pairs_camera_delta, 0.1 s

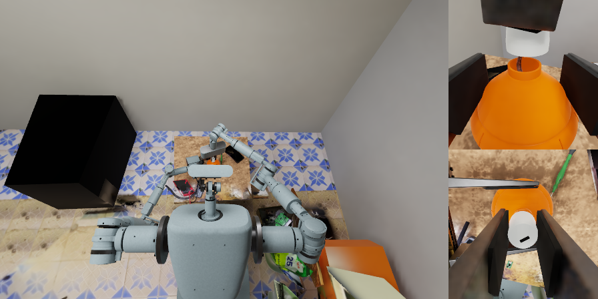R -75 60 1482, -5 42 90, 94 -28 19, 22. L -73 86 1526, 91 -23 34, 38 80 -46, 63. Camera 1491, 2 -51 -86

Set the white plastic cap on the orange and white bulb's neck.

R: position x=+0 y=+0 z=+0 grip=-6 | L: position x=-2 y=+1 z=+2 rotation rx=-0.3 ry=-0.1 rz=-0.2 grip=-1
